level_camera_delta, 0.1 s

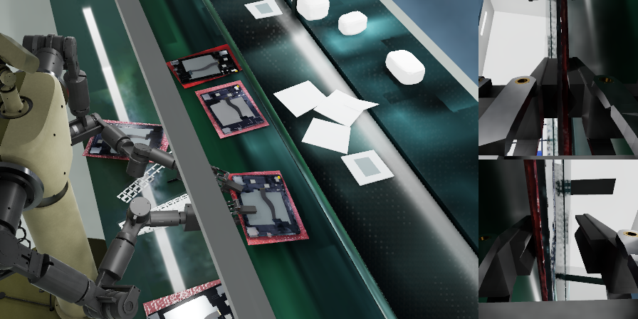R 32 1397 1136, 96 20 21, 19 -98 5, 33. L -6 1403 1240, 91 16 -38, -19 98 -3, 6. Base. Head 43 48. Camera 1486, 0 71 70, 100 0 0

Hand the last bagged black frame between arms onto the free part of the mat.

R500499500500500500512 L501497499499500500494 B500500500
